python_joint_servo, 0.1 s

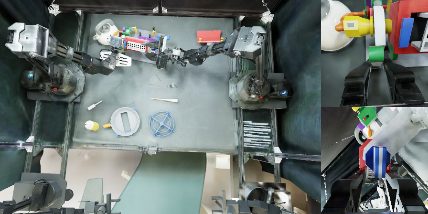R joints -20 26 32 -8 -53 -42, 161 68 116, 21 97 -10, -69 7 -72, 31. L joints 5 9 49 -111 -48 48, 172 189 28, 69 -11 -71, -17 -99 -2, 17. Camera -291 -28 1016, 18 0 -98, 4 -100 0
right.servo_j([-0.343, 0.460, 0.552, -0.147, -0.931, -0.725])
right.gripper.move(0.031)
left.servo_j([0.081, 0.149, 0.853, -1.932, -0.842, 0.844])
left.gripper.move(0.017)

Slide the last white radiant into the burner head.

right.servo_j([-0.339, 0.477, 0.515, -0.149, -0.906, -0.718])
right.gripper.move(0.000)
left.servo_j([0.066, 0.150, 0.857, -1.916, -0.837, 0.828])
left.gripper.move(0.000)
